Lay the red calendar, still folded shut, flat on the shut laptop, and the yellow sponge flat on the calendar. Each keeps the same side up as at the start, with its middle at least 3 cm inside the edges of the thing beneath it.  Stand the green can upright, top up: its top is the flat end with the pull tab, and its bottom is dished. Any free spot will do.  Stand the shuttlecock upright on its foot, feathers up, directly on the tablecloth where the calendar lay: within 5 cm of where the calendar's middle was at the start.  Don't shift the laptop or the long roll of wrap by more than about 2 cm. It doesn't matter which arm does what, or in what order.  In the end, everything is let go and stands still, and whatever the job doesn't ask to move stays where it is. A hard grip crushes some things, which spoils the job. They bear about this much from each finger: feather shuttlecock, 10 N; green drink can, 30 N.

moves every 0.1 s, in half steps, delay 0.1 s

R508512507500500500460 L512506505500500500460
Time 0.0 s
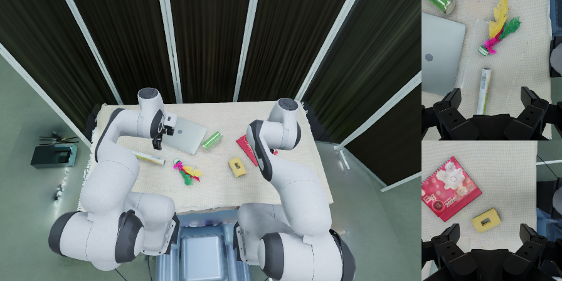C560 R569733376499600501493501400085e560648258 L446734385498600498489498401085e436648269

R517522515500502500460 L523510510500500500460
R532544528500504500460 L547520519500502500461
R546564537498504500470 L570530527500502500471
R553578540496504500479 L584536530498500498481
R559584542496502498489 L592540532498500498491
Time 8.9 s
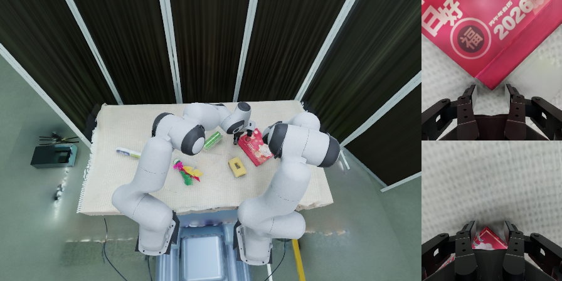C560 R611803407500600500480500402042e577655339 L546804429499600499480499402042e474677362

R506512506 L500508498
R504510504 L498508498
R502508502 L498506496
R502508502 L498506496
R502508502 L498506496
R502502502 L498502496
R502498502 L498498496
R502498502498498500470 L498498496500500498470
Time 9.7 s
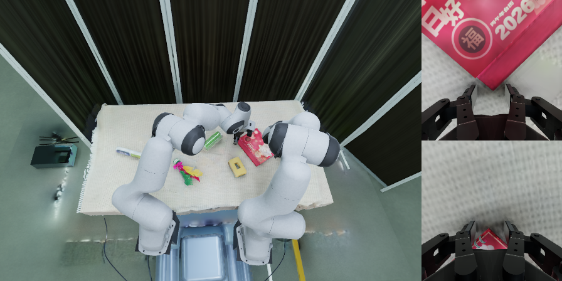C560 R611804408500600501480501402042e578655340 L546804429499600500480500402042e474677362

R502498502498498500470 L498498496500500498470
R502498502498498500473 L498498496500500498474
R502500502498500500483 L494498494500498500484
R498500500498498500493 L494498494500498500493
R488500501 L501498490
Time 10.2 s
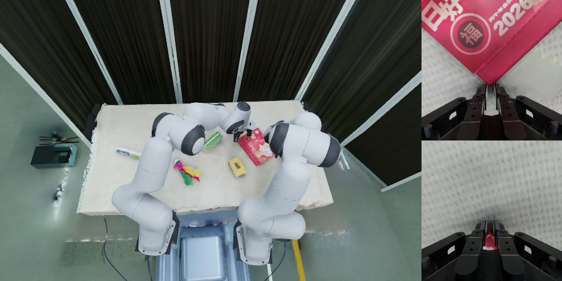C560 R613804408500600501480501402012e578655340 L546803430499600501480500402012e474676362

R486500501 L501498490
R486500501 L501498490
R486500499 L501498490
R488500499 L501498490
R488500499 L501498490
R488500499 L501498490
R488500499 L501498490
R488500499 L501498490
R484500501 L505498488
R480500503 L509498487
R468500506 L519498483
R457500511 L532498478
R451498513 L538498477
R443496514 L546496473
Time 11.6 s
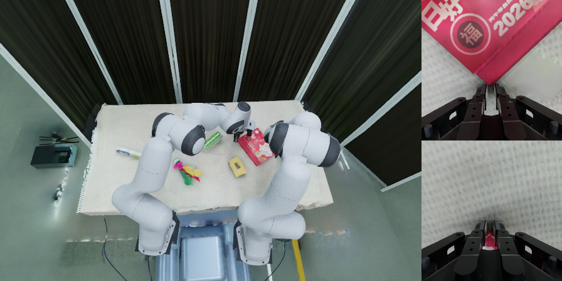C560 R613804408500600501481501402012e578655340 L546803430499600501480501402012e474676361

R443476514 L546476473
R443456514 L546454473
R445422512 L546422473496500496500
R447390510 L550388471496500494500
R453366507 L556362470497502492500
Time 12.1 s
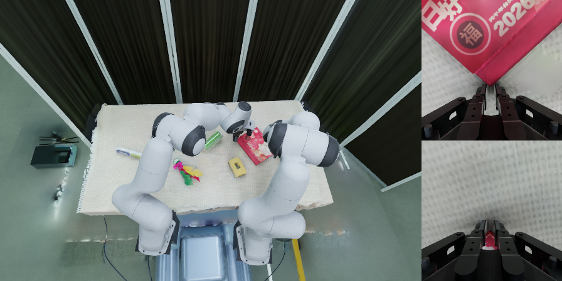C560 R611801409501600500482500402012e577654338 L544801431496600502481501402012e474675360

R456356501 L558348466495502492500
R456388495 L559380458493502489500
R457416491 L559404454493502489500
R455438491 L557428454491502487500
R455460489 L557450452489502487500
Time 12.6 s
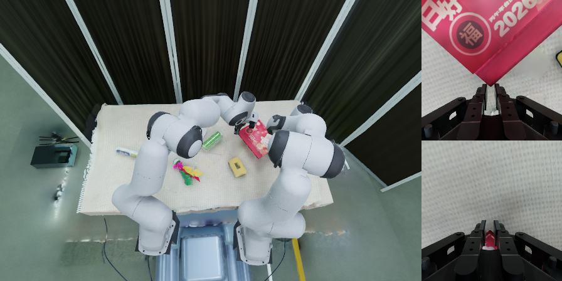C560 R611783411500600501482501402012e574648327 L544784433495600505481504402012e472668355

R455472489 L557462452489504487500
R455478491 L557466454489504487500
R455480491 L557468454491504487500
R455480491 L557468454491504487500
R457480491 L557468454491504487500
R457480491 L557468454491504487500
R457480491 L557468454491504487500
R442480494 L543468457491504487500
R426480497 L529468460491504487500
R398480501 L500466464491504487500
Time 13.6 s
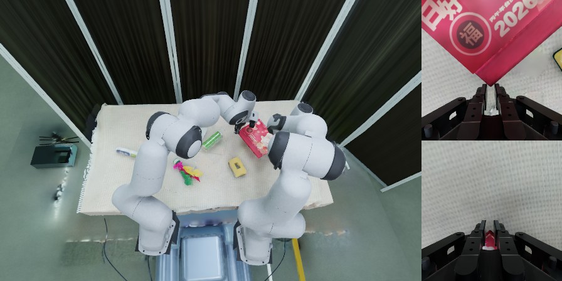C560 R611781411500600500482500402012e573647326 L544783433494600504482503402012e471667355

R373478505 L476464466491504487500
R365478507 L466462468491504485500
R359476506 L462462467493504483500
R361476504 L462464467495504484500
R361476504500500500500 L462464467495504484500
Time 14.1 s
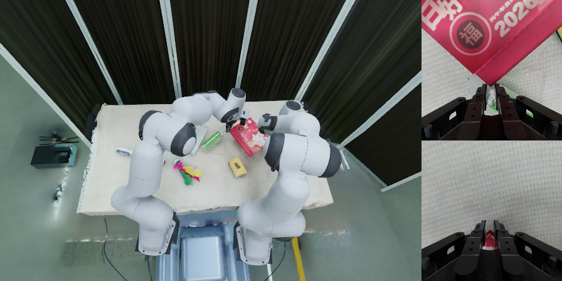C560 R597782414500600500482500402012e570647326 L529782435493600502483501401012e465663354

R388476500 L491466461495504484500
R388476500 L491466463495504484500
R386476502 L488468465497504486500
R375476505 L476468468497504486500
R392476503 L494470468497504486500
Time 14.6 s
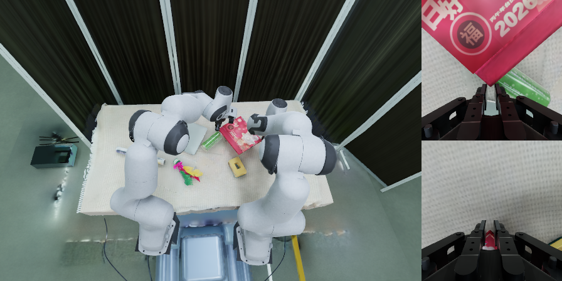C560 R581782416500600499482499402013e567646326 L514782437493600501484500401012e459659352

R387476506 L490470469497504484500
R385476508502500500500 L488470471497504484500
R375476513 L478472474497504486500
R393476511 L496472472497504486500
R391476516 L492472473499504486500
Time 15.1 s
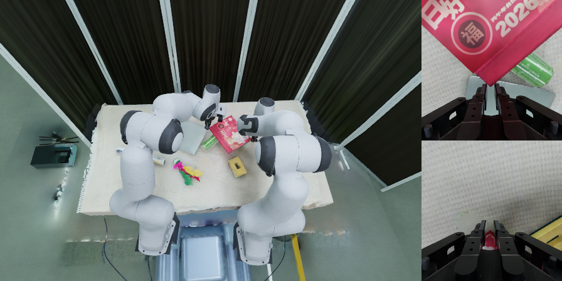C560 R567782418500600499483499401013e564646326 L499782439494600501485500401012e454656350

R388476520 L488472473499504486500
R380476526504500498500 L478474474497504486500
R396478525 L494474472497504488500
R392482527 L490474473497504488500
R390484528 L486476475497504488500
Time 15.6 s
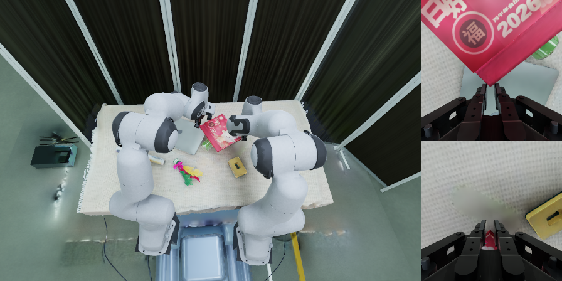C560 R552781419500600499484499401013e560647327 L485781441494600501485500401012e450654349

R382484532502500498500 L478476476497504488500
R398484531 L494476474499504488500
R393484533 L490476475499504488500
R391484535 L486476475499504488500
R381484538 L476478476497504488500
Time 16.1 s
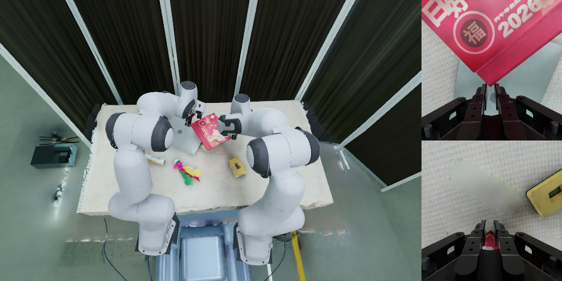C560 R538781421500600497485498401013e557648329 L471781443494600501486500401012e446653348

R399484535 L494478474497504488500
R393484537506500500500 L490480475497504488500
R391484539506500500500 L488480477497504488500
R381482540506500500500 L477480478497504488500
R399482537506500500500 L494480478497504488500
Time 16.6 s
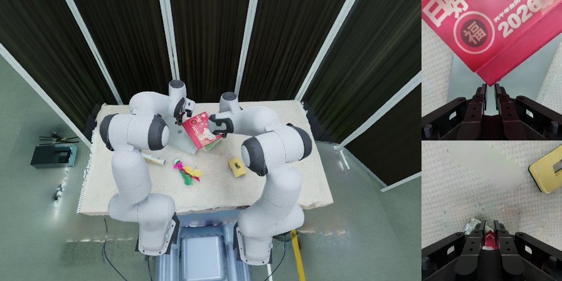C560 R524781423501600497486497401013e553650333 L457781445495600501487501401012e442653348

R395484537506502500500 L490482477497504488500
R391488539506502500500 L487486479497504488500
R383488542508502501500 L477488480497504488500
R375500543508502501500 L469500484497504490500
R373510545508502501500 L469512486497504490500
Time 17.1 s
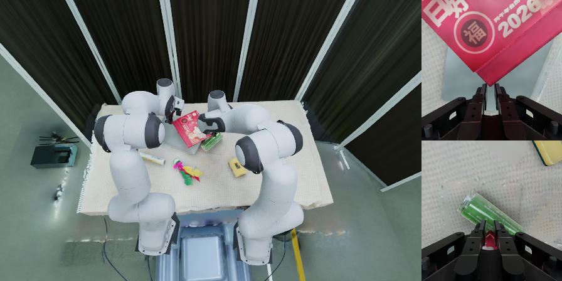C560 R510781425501600497487497401013e549653337 L442780447495600501488501401012e438653348

R381516544506502500500 L477522486497504488500
R393532545506502500500 L487542489497504488500
R403540543508502503500 L495554490495504488500
R415540542508502503500 L505558490495504488500
R431538541510502503500 L515556493495506488500
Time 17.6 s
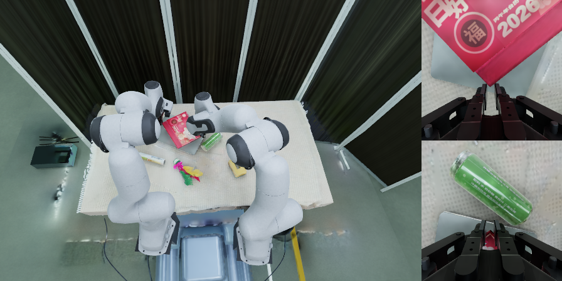C560 R494789427502600495488496401013e542660344 L427786447495600502488502401012e434655351

R443530542512502503500 L522548498495506488500
R451522543512504503500 L528538498495504488500
R459514541512504503500 L532530500497504490500
R463502540512504503500 L536518498497504490500
R469498538514504503500 L538514497497504490500
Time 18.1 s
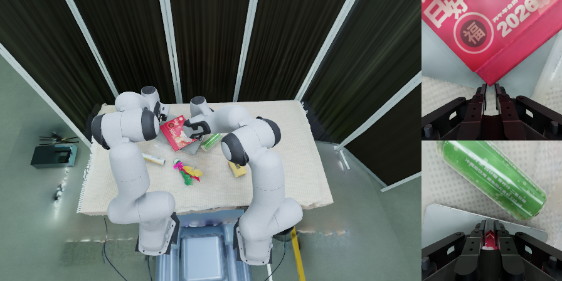C560 R490798428502600494488494401013e539666349 L422795448495600502488501401012e432659356

R476494534514504503500 L538512497497504490500
R480494533514504503500 L536512496497504490500
R482496531512502503500 L534514494495504490500
R484496531512502503500 L534512494495504490500
R486496529512502503500 L534510496497504490500
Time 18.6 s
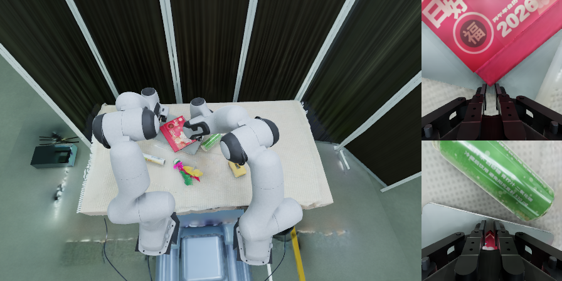C560 R489800428501600495488495401013e538668351 L421799448496600502488501401012e431661358

R488498529512502503500 L532508496497504490500
R488498529512502503500 L532504496497504490500
R488498529512502503500 L534500496497504490500
R488498527512502503500 L534500496497504490500
R488498527512502503500 L534500496497504490500
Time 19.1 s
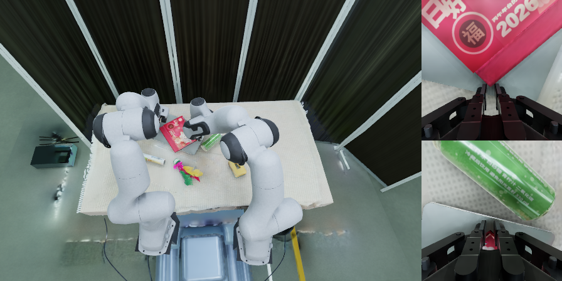C560 R489800429501600495488495401013e538668351 L421800448496600501488501401012e431662359

R488498527512502503500 L534500496497504490500
R488498527510502503500 L534500496497502490500
R488498527510502503500 L534500496497502490500
R488498527510502503500 L534500496497502490500
R490498523510502503500 L532500496497504490500
R491498521510502503500 L528500496497504490500
R495498516510502503500 L520500497497504490500
R499498508510502503500 L512500497497502490500
R506496502510502503500 L504498498497502492500
R512492497510502501500 L496496500497502492500
R523478492508502501500 L488486503497502492500
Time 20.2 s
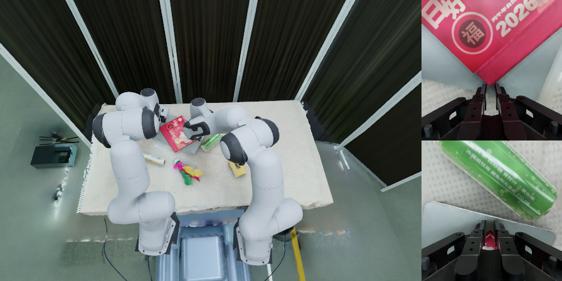C560 R488801429500600496488496401013e538668350 L420800448496600501487501401012e431662359

R535464488508504501500 L482476505497502492500
R552446478506508498540 L472454504497502492500
R568430469504514498540 L466438502497502492500
R583426456504524498540 L460418495497500492540
R594428444504532498540 L457402487497500492540
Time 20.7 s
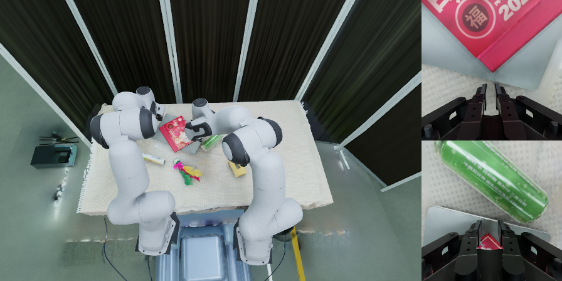C560 R491797427500600498486498401029e540664347 L415797450497600502488502401014e429661358

R588440444504532498540 L463408483495500492540
R589452436504536498540 L459408477495498492540
R591462432504538498533 L456410473495498492540
R591468432504540500524 L454414471497496492540
R595470428504542500515 L450414468497496492532
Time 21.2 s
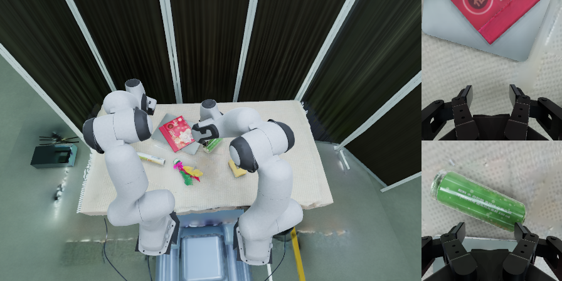C560 R503790419500600498468498405074e545655338 L405784449497600502490501400058e427656352

R599468427504546500506 L448414468497496492522
R593466430504542500500 L456422469497498492513
R593466428504544500500 L470434474497500492500
R593464426504544500500 L484446477497500492500
R587466430504542500500 L495458480497502492500
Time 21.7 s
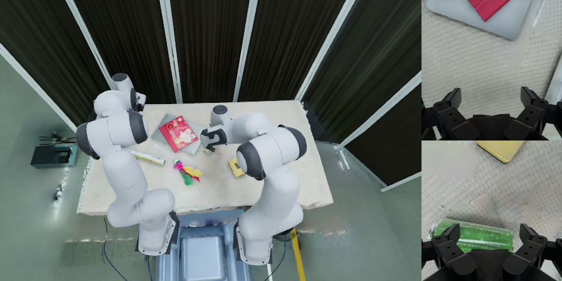C560 R516788409500600498447498415085e550649329 L393773446496600502495502400085e425653346

R589468428506542500500 L503468482497502490500
R589468426506544500500 L509476485497504490500
R585470430506542500500 L511480487497504490500
R585474428506546500500 L511480487497504492500
R581478429506546500500 L511480487497504492500
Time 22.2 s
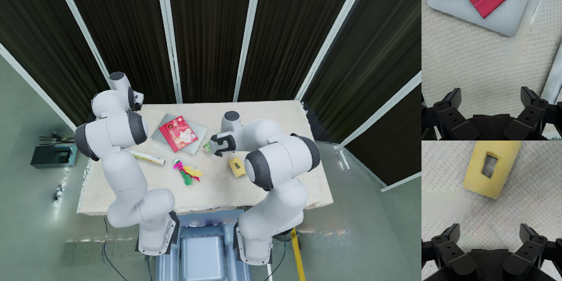C560 R529786398501600498429499429085e555644319 L392771446496600502495502400085e425652344

R573482435504542500500 L511480487497504492500
R564492444504538500500 L509482489497502492500
R551498453506536500500 L507484492
R543504461506532500500 L506492496
R536506466504528500500 L506498500
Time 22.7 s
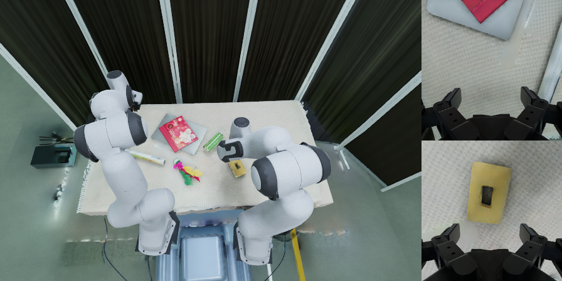C560 R539786390501600498416499446085e559642311 L392768444500600500494500400085e425651343

R532502474504522500500 L506504500
R525504482504516500500 L504506500
R521504487504514500500 L500506500
R517508489504512500500 L498506500
R515512491504512500500 L498506500
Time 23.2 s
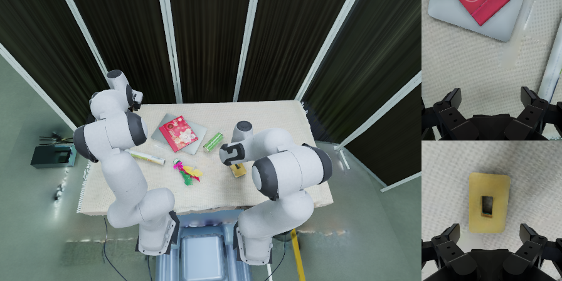C560 R542788387500600498411500454085e559642311 L393767444501600500493500400085e425651343

R515514491504510500500 L498506500
R515512493504508500500 L500506500
R515508493502508500500 L500504500
R515504493502508500500
R514500495502508500500
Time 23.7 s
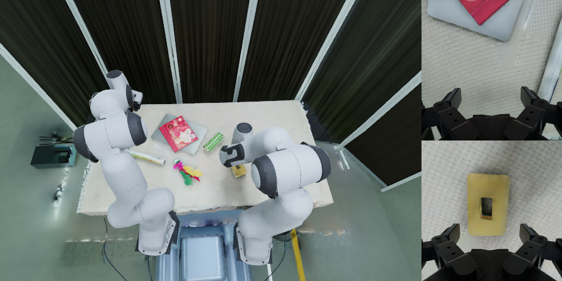C560 R542790387500600499410500456085e559642313 L393768444501600500494500400085e425651343

R514500495502506500500
R514498495504506500500
R512498495
R508498495
R504496494
